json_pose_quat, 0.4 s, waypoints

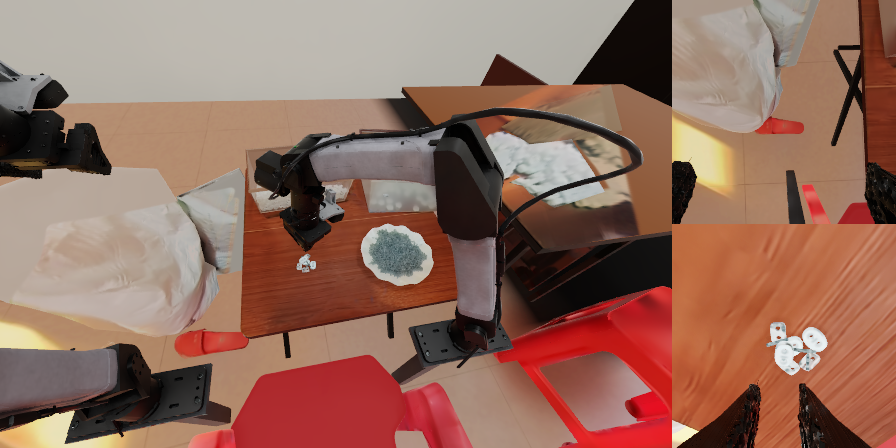R 251 1 72, 2 3 -100, -84 -55 -3, 24. L 273 348 306, 44 -2 -90, -3 -100 1, 94. Camera -104 28 577, 62 -17 -77, -19 -98 7
{"right": {"position": [0.251, 0.001, 0.072], "rotation": [0.018, -0.879, 0.476, 0.001], "gripper": 0.024}, "left": {"position": [0.273, 0.348, 0.306], "rotation": [0.008, 0.974, -0.014, 0.225], "gripper": 0.094}}

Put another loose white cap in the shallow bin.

{"right": {"position": [0.246, 0.009, 0.018], "rotation": [0.009, -0.869, 0.494, 0.006], "gripper": 0.025}, "left": {"position": [0.273, 0.347, 0.306]}}
